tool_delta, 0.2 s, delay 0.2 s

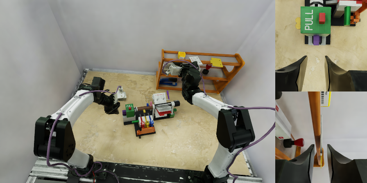R 346 526 623, 22 -3 98, 0 -100 -3, 24. L -106 683 400, 70 71 11, 17 -1 -99, 34. Camera 819, 1 79 62, 100 -2 0

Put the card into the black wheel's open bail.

R500500500500500500490 L500500500
